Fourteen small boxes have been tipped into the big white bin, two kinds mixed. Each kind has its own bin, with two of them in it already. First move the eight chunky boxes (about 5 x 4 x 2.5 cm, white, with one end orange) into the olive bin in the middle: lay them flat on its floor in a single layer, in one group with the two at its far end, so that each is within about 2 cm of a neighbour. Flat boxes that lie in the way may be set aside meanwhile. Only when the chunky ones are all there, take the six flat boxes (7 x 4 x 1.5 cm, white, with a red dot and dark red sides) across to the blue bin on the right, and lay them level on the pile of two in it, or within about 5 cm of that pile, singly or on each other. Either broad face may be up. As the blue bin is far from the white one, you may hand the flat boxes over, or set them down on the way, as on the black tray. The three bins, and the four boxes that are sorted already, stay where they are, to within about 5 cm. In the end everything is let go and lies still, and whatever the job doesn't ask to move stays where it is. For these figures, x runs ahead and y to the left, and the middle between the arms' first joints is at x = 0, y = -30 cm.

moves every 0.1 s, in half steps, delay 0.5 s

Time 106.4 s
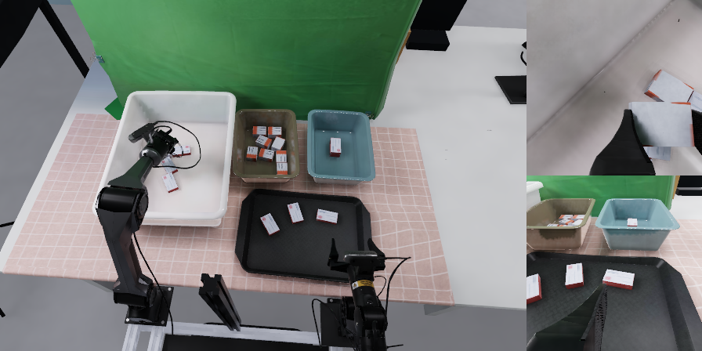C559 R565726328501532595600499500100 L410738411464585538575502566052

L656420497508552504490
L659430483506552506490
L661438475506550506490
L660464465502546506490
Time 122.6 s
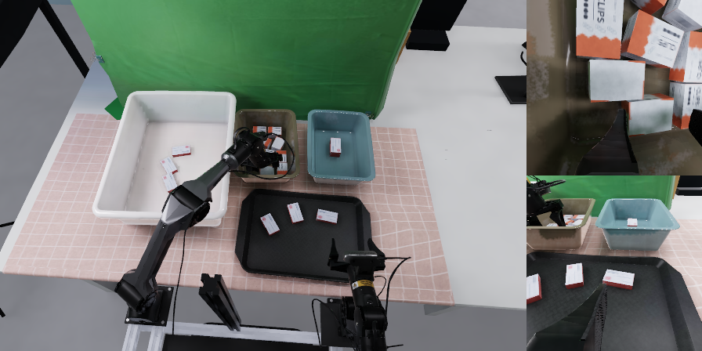C559 R565726328501532595600499500100 L505750404524595520597476501063

L461374512523498491500
L445364517525496488500
L427358522529492488500
R498494502488500503500 L393388520522486497500
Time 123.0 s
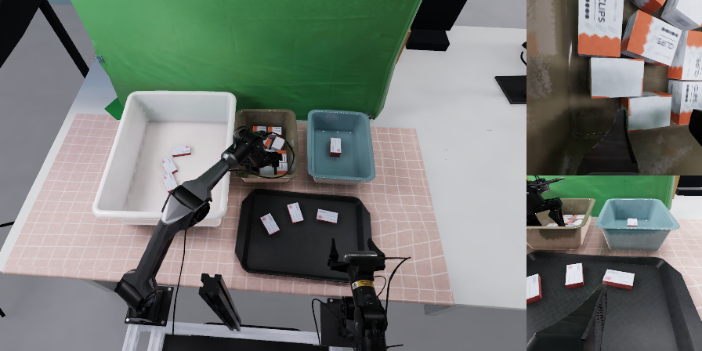C559 R565726328501532595600499500100 L504746404523595521597476501063

R494486502476500507500 L367416518516482501500
R489476513457500513500 L345470513503480512500
R485472523443502517500 L334510508493480518500
R484478539433504518500 L333544496483480521500
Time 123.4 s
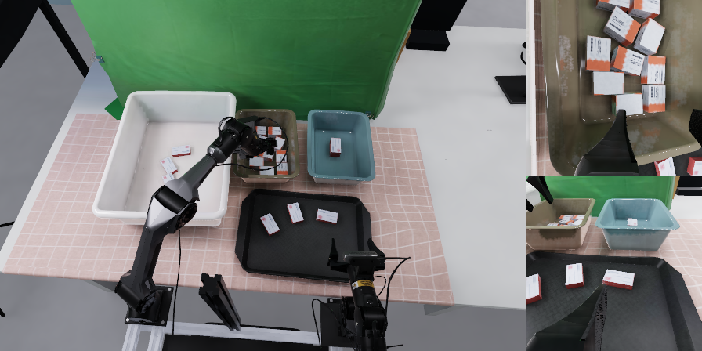C559 R565726328501532595600499500100 L499724405530590533595469499063

R483484551429508516500 L335562486475480523500
R482502565427510512495 L338570469471480522500
R484514573426512506495 L341572457467480520500
R485536581426514502495 L344570443465480518500
